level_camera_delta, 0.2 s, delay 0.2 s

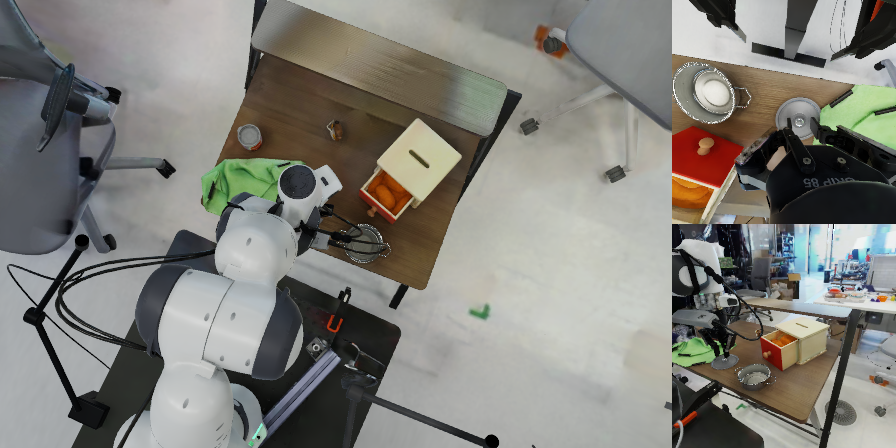R -71 1346 204, 0 100 -1, -98 0 19, 37. Camera 1388, 0 99 13, 100 0 0

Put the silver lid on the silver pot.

R502518506501500500501
